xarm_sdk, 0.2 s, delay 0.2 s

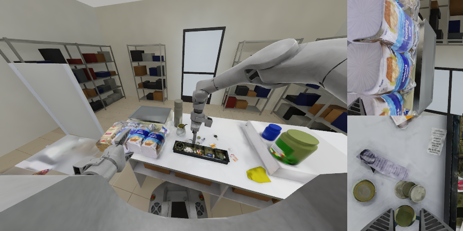R 279 -123 19, -8 3 -100, -96 26 9, 30. L 121 251 187, 93 -1 -36, 36 1 93, 119. Base. Camera -227 25 568, 84 0 -54, 0 -100 -1
right.set_servo_cartesian([279.1, -123.3, 19.1, 175.0, 0.3, -104.9])
right.set_gripper_position(213)
left.set_servo_cartesian([121.3, 250.9, 187.1, 111.0, 1.0, 89.5])
left.set_gripper_position(844)
base.move(0.0, 0.0, 0.0)

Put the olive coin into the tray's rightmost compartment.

right.set_servo_cartesian([278.8, -123.2, 16.9, 175.1, 0.2, -104.9])
right.set_gripper_position(226)
left.set_servo_cartesian([121.2, 250.9, 187.2, 111.0, 1.0, 89.5])
